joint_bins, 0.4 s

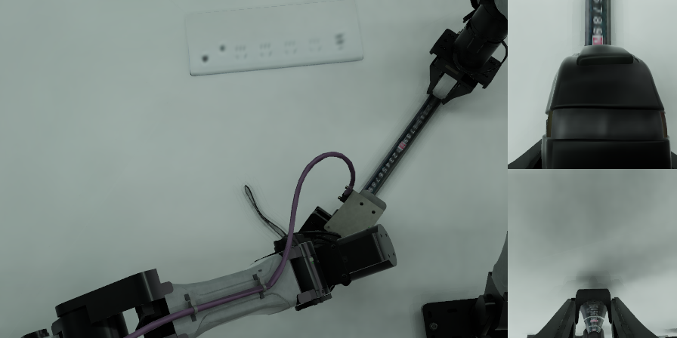R joints -5 138 108 -83 -16 34, 368 -315 28, -36 31 -88, -67 -74 2, 23. L joints -77 120 78 -23 -17 -31, 156 -121 40, 37 -34 -86, -66 -75 0, 48. Camera 48 24 1053, 21 -2 -98, -10 -100 0

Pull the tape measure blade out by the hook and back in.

140 103 83 151 123 140 49 128 128 128 128 128 128 12
